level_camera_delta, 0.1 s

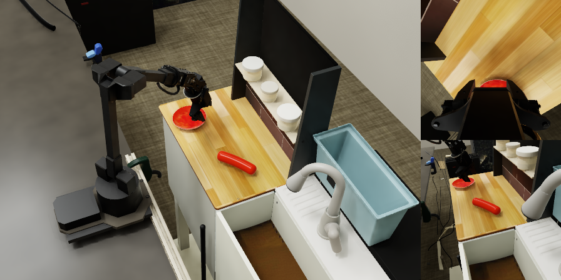R -20 980 1059, 25 93 26, -36 34 -87, 46. Camera 1030, 0 72 69, 100 0 0

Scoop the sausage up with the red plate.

R479492494517502493493
